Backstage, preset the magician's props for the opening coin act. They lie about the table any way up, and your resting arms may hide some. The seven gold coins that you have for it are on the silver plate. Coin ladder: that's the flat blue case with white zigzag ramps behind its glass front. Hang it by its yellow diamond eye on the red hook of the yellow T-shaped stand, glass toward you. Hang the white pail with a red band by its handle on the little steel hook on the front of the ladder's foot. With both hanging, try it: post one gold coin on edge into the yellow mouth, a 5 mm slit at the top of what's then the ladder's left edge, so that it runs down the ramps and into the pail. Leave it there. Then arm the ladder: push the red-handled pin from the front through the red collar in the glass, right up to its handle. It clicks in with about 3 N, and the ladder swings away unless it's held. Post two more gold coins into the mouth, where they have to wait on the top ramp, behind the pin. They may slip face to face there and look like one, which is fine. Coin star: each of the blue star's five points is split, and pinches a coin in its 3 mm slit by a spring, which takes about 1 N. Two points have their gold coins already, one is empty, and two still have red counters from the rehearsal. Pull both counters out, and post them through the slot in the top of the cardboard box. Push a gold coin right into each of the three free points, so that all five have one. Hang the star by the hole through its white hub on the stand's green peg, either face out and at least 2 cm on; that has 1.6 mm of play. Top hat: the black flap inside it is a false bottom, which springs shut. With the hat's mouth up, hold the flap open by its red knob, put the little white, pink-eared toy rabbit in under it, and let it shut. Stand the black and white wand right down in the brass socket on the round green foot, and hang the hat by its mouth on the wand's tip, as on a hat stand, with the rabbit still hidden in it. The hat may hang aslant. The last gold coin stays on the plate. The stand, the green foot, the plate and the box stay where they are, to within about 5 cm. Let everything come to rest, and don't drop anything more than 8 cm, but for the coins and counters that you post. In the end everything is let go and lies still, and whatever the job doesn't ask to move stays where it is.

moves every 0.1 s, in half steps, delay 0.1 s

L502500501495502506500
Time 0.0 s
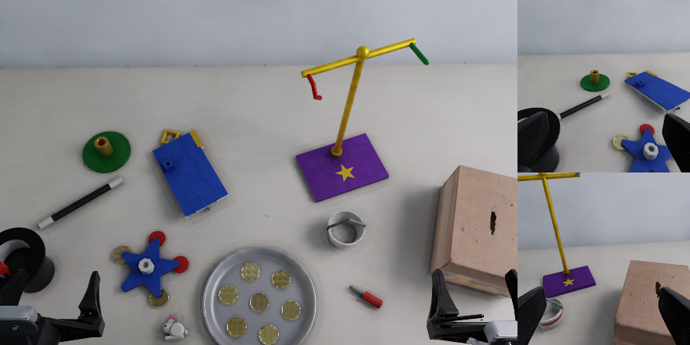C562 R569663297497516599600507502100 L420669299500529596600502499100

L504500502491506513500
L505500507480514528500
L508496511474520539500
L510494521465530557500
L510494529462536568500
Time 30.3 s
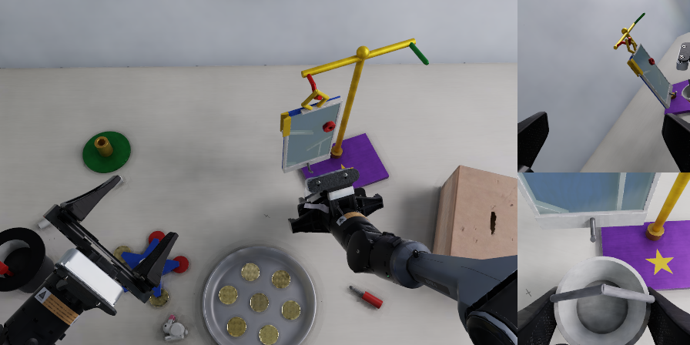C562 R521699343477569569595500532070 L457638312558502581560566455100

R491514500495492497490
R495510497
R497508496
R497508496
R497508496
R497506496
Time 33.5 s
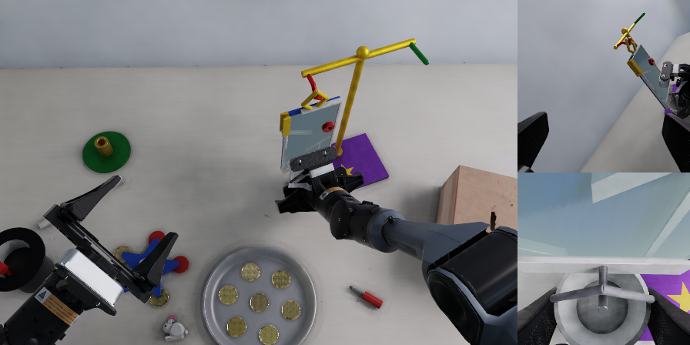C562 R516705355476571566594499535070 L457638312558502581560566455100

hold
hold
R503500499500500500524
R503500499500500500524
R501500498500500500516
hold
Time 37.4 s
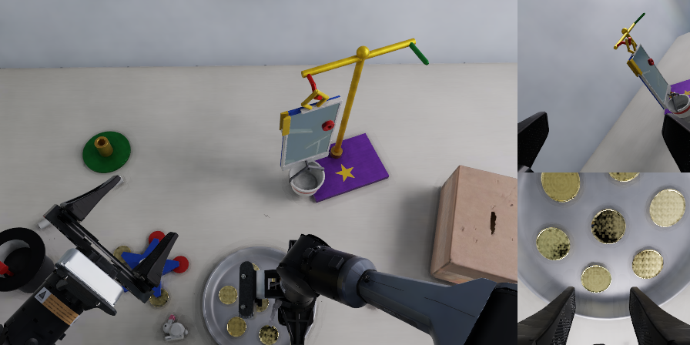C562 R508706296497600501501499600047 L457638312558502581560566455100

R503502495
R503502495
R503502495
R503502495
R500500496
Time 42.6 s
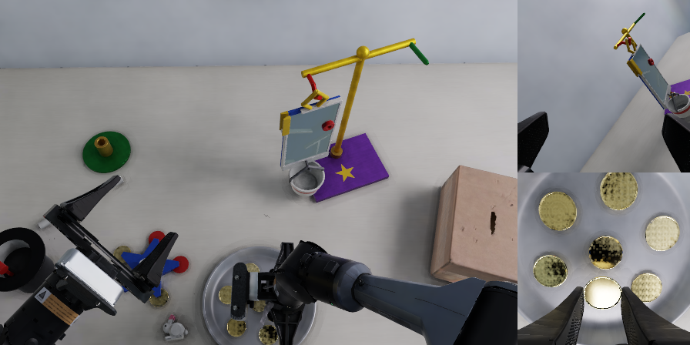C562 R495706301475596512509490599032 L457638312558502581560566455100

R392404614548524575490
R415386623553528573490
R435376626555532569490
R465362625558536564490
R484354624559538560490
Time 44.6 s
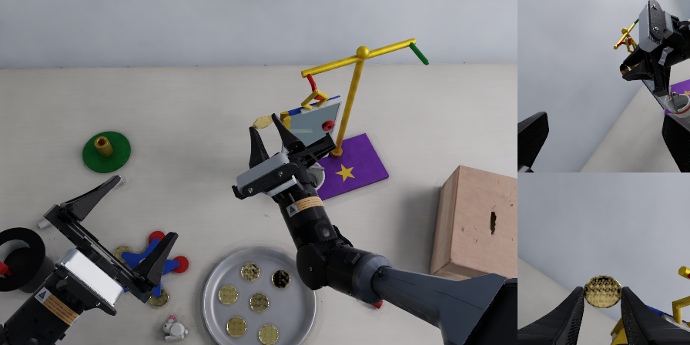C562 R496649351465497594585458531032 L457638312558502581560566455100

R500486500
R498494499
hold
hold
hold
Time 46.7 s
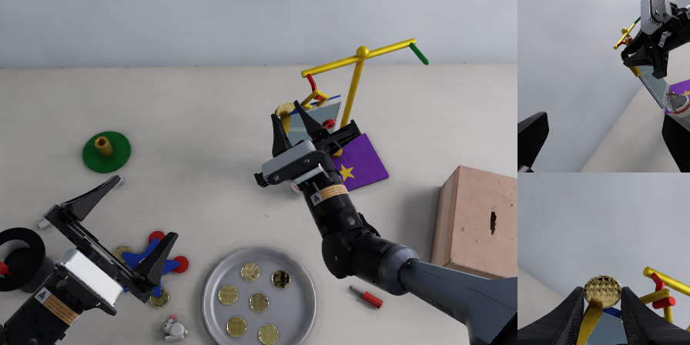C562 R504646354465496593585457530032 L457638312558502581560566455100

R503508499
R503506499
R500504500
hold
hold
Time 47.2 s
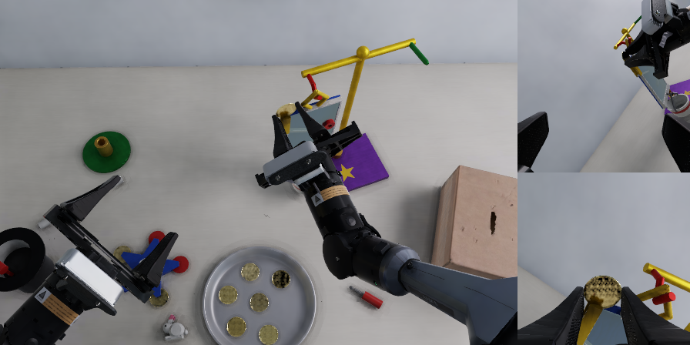C562 R505647354465496593585458530032 L457638312558502581560566455100

hold
hold
R500502500500500500516
R500502500500500500516
R500502500500500500510
R505496503
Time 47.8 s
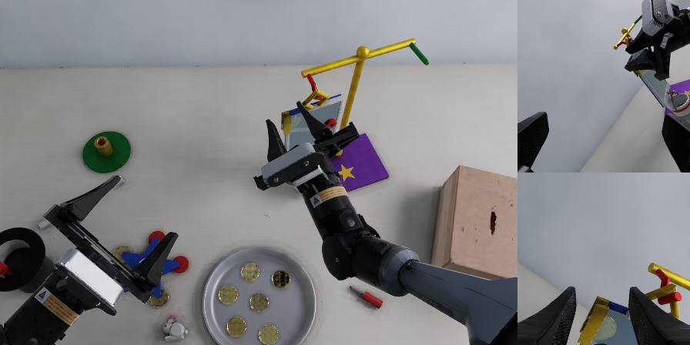C562 R504647354463497593585457532047 L457638312558502581560566455100

R505496503
R505496503
R505496503
R505498503
R504498502
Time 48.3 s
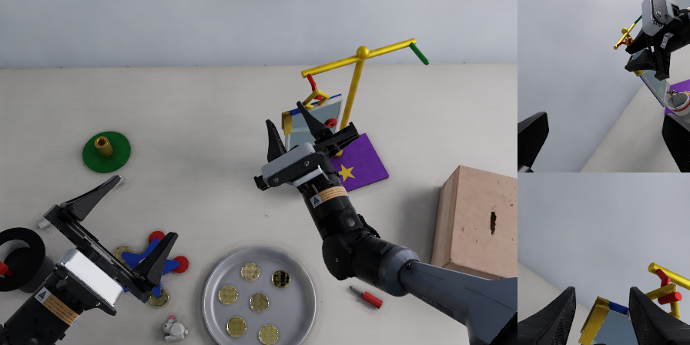C562 R504647354463497593585457532047 L457638312558502581560566455100

R504498502
R504496502
R504496502
R504498502
hold
R504498502
R502496501
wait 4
R505498494
R506498487
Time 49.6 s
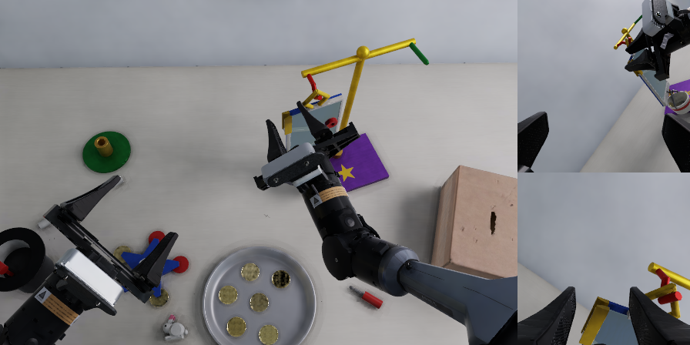C562 R504647354464497593585457532047 L457638312558502581560566455100

R511500472
R515502461500496500500
R519510453496486498500
R514524449493476496500
R506552447484460492487
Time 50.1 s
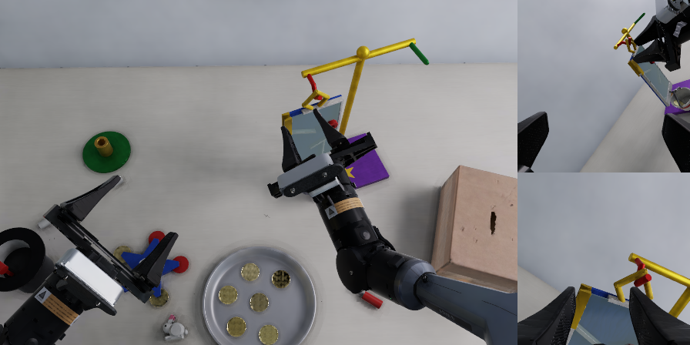C562 R512647348462496592585458533044 L457638312558502581560566455100

R502574445477450489487
R508606435461448483494
R516628423451448478500
R530644408442456473500
R541652398438462472500
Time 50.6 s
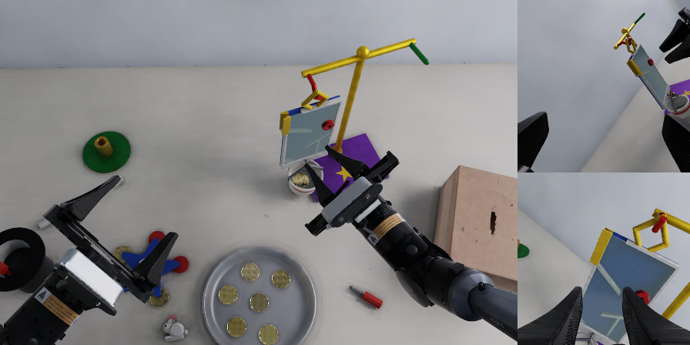C562 R519666335437521575567466566035 L457638312558502581560566455100

R550652389435470470500
R559648384435478470500
R566638379435484468500
R573632375436488466500
R568612384444492468500
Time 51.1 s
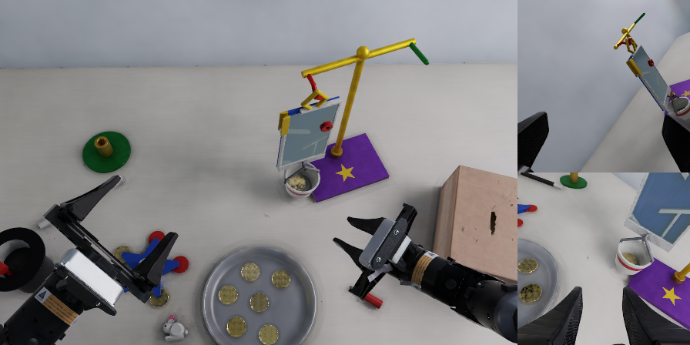C562 R531688316435554553556486582035 L457638312558502581560566455100

R563598395452494470500
R548572421465496476500
R535554442474498480500
R524534465486498484500
R515524478493498488500
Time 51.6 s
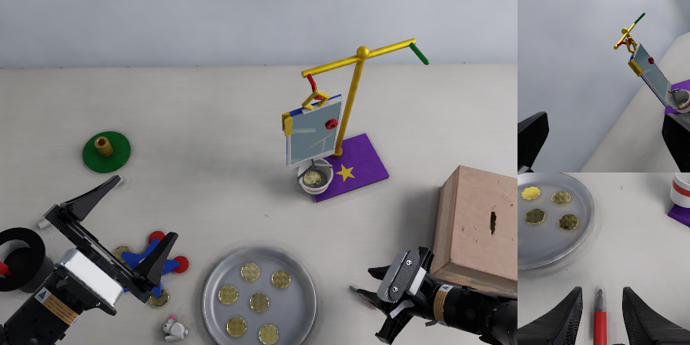C562 R539700301440571538554500584035 L457638312558502581560566455100

R512520486495498488500
R511518487496498489500
R510518489496498489500
R510518489496498489500
R507514490497496492500
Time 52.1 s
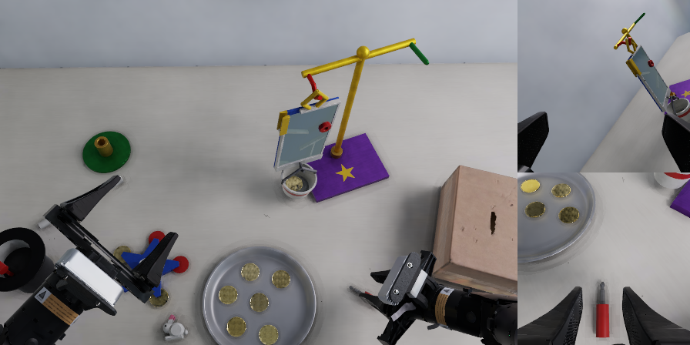C562 R541701301443573538554499584035 L457638312558502581560566455100

R504510493498498495500
R500504496
R499502497
hold
hold
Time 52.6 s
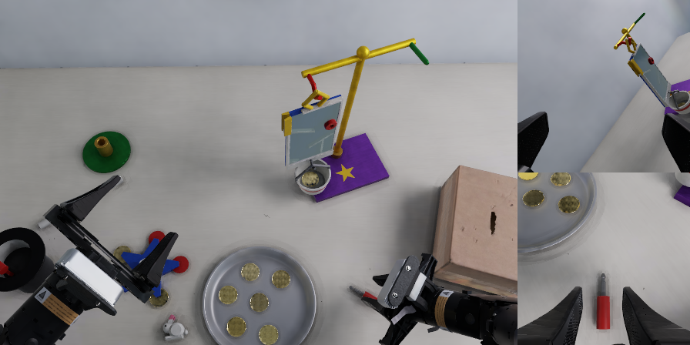C562 R541702300444574536553499585035 L457638312558502581560566455100

hold
hold
hold
hold
hold
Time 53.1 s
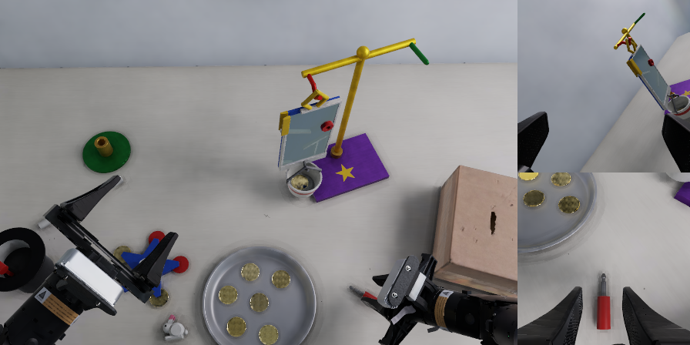C562 R541702300444574536553499585035 L457638312558502581560566455100

hold
hold
hold
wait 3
R500506500
R501514498
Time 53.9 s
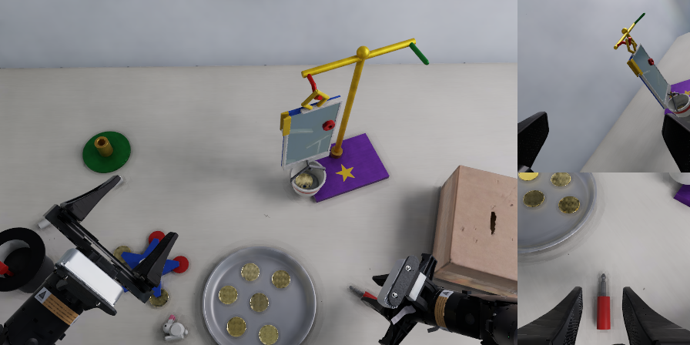C562 R541702300444574537553499585035 L457638312558502581560566455100

R502528496499498502500
R504540497
R506548496
R510550498504500502500
R509540500
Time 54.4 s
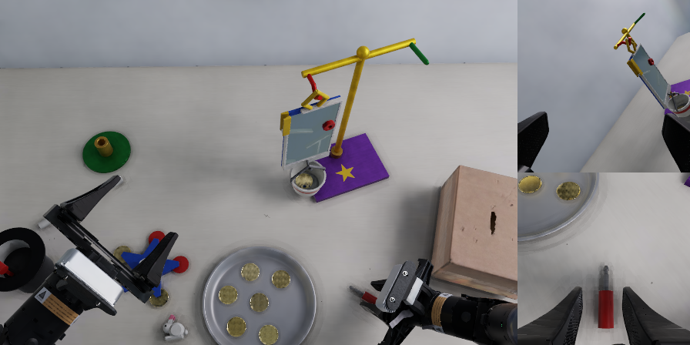C562 R542711299443574535552500585035 L457638312558502581560566455100

R508530502
R505520503
R503514499
R500506500
hold
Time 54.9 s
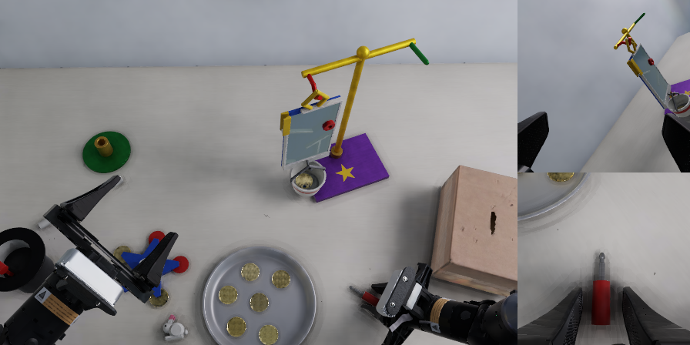C562 R543714299443574536552498585035 L457638312558502581560566455100

hold
hold
hold
R498500499500502500472
R500500500500502500472
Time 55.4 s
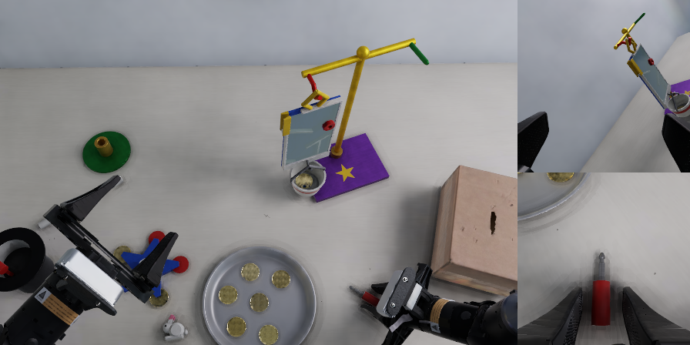C562 R543714299443573537553498585017 L457638312558502581560566455100

R500500500500500500487
R500500500500498500493
R498500499500498500493
R498500499500498500494
R497492501 L507496508496502498460
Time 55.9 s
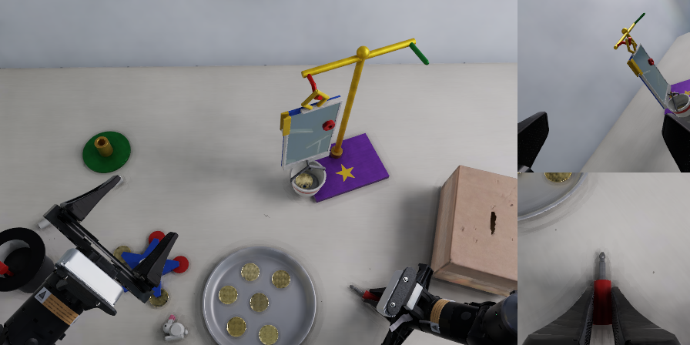C562 R543714299443573537553498584014 L457638312558502581560566455100

R495484502 L513492515495506497460
R494470508 L531486533487512494460
R491458513504498497490 L546482547482516491479
R495446542511500492490 L567486569474524489493
R500438567518502486490 L582492583468528489500
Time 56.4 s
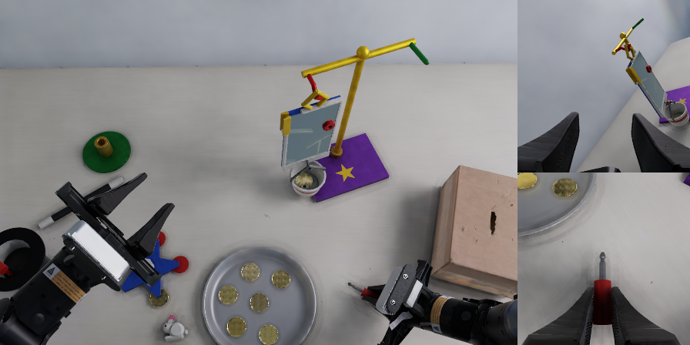C562 R541707303443573539552495586014 L465635322565508575559556443045

R509434605527512482490 L594510589461532488500
R513432627532522480490 L600526592457534488500
R524424646531538482490 L601550590454532489500
R533414655528550485490 L601566585453532490500
R526398647520560492490 L594584576454530493500
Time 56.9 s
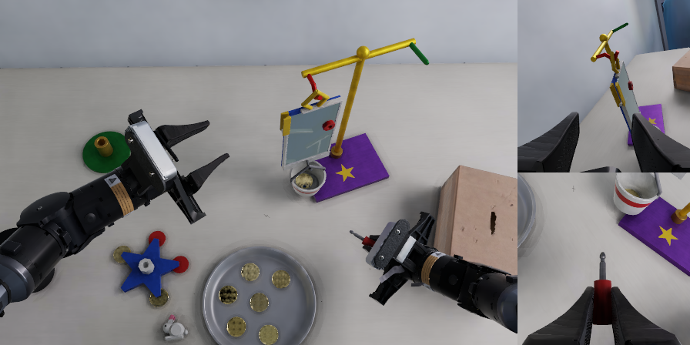C562 R544693329462569561564472572014 L485643343580522555548530418045

R517386633513566502490 L588594566453528495500
R485380598500566518490 L573592547459524498500
R467388566491560527490 L561586535464520500500
R466420532487540527490 L537554516478514500500
R445432502479526530490 L525536508485510499500
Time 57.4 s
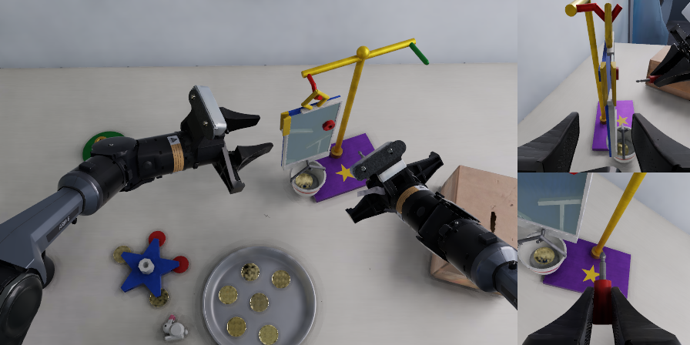C562 R540674347482567572588479542014 L497660353587532538538507408045

R421434483474518534490 L519528503489508499500
R426444479477510529490 L513520500493506501500
R444454479482506522490 L508514497495504502500
R470470485491502513490 L504506496
R485480490496500507490 L504504496
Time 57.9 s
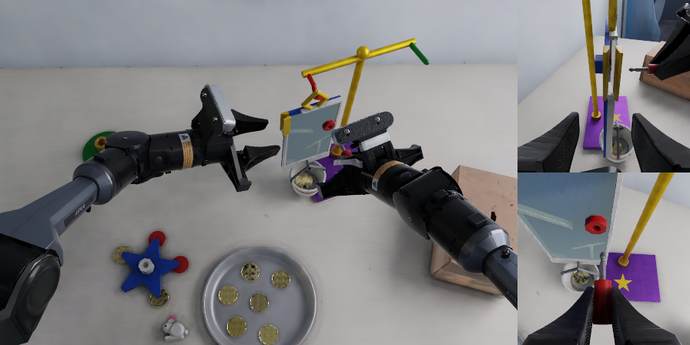C562 R529668344476573564593498538014 L499662354587534535536503407045

R493482496 L504504496
R495482497 L504504497
R496482498 L504504497
R496482498
R496484500
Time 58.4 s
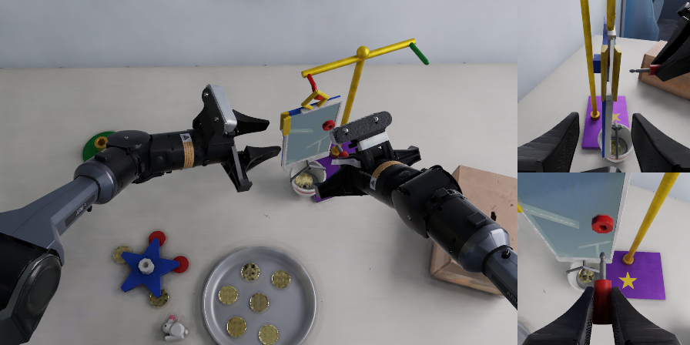C562 R529667344475573564593498538014 L499662354587534534535503407045

R497490501
R498496499
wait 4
R501500503 L504502502
R499498506 L507502504
R496498512 L519506507501500498500
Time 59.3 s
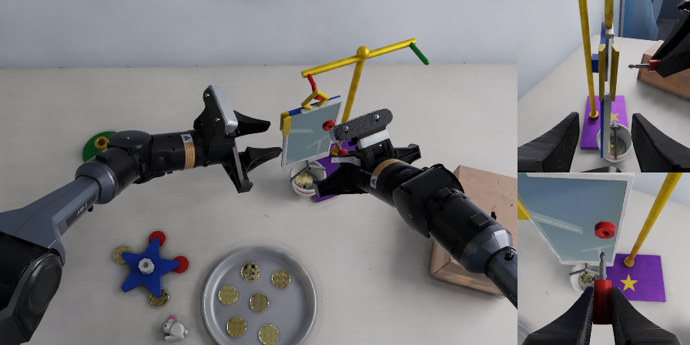C562 R528665344474572564592499538014 L500663353588534534535503406045

R496498518501502498490 L526508511
R497504516 L530510515
R496508512 L531508518504498497500
R498510508 L524506519
R499510506 L516504517
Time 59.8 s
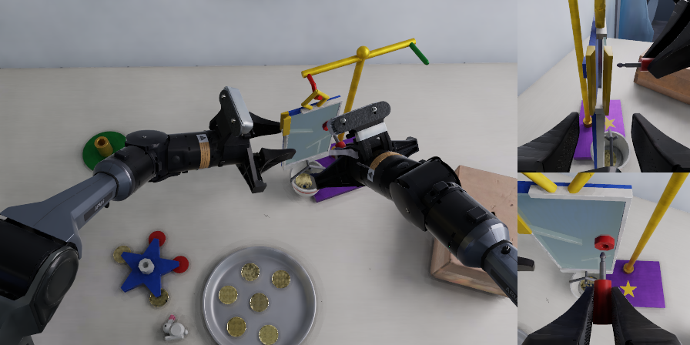C562 R527663346475571565593499538014 L507665354589533531532502405045

R500510504 L506502514
R501510503 L498500513
R501508503 L496500512
R501508503 L495498511
R501508503 L495498511
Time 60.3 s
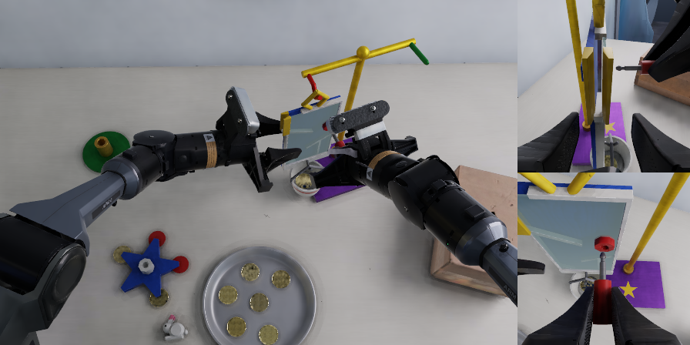C562 R527664347475572565593498537014 L508666355589533531532502405045

R502506501 L495498511
L496498509
L497498505
L498498504
hold
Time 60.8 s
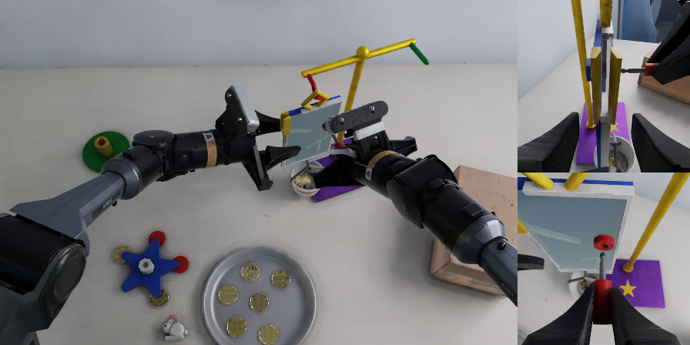C562 R527665347475572565593498537015 L508666356588533533534503406045

hold
L500498500500500500463
L500498500500500500463
L500500500500500500478
hold
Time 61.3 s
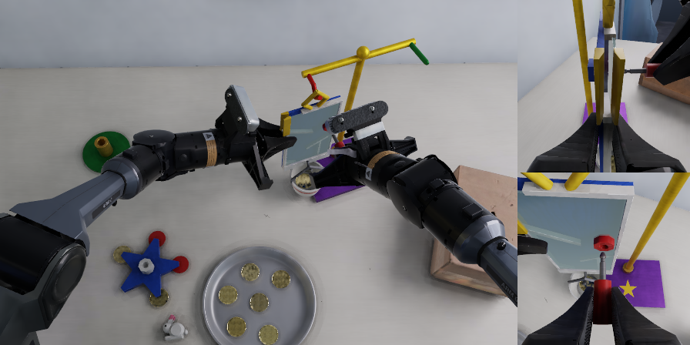C562 R527665347475572565593498537015 L507666356588533534535503406011

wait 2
R499500502 L501500498500500500505
R498500504
R499502506
R498502508
R499498506
R497494505
R497492505
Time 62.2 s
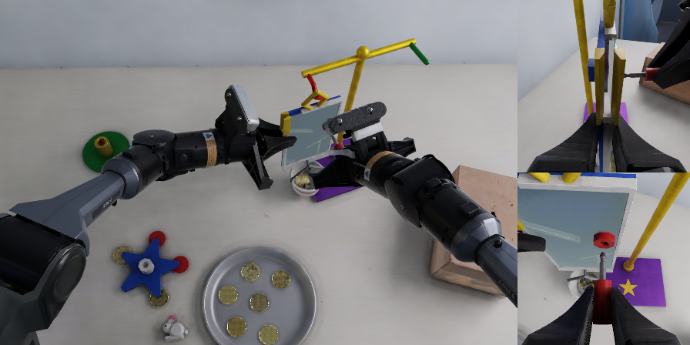C562 R527666347476573564593498537015 L507666356588533534535503406011

R497492505
R497492505
R498494504
hold
hold
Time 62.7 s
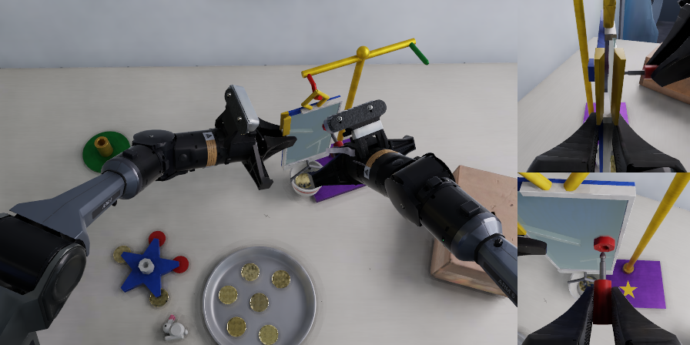C562 R527665347475572564593498538014 L507666356588533534535503406011

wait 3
R501500503
R500500504
R499500506
R499498506
R499498506
R499500506
R500500504
